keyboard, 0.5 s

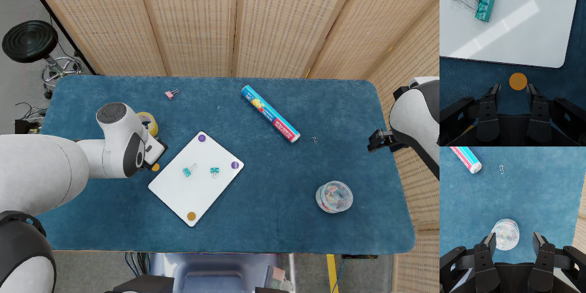R 432 570 225, 0 100 0, 100 0 2, 50. L -238 811 265, 4 100 -4, -57 -1 -82, 36. Camera 861, 1 93 37, 100 -1 0

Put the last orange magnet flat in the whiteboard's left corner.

L> d2 f4 s7 e2 j1 x1
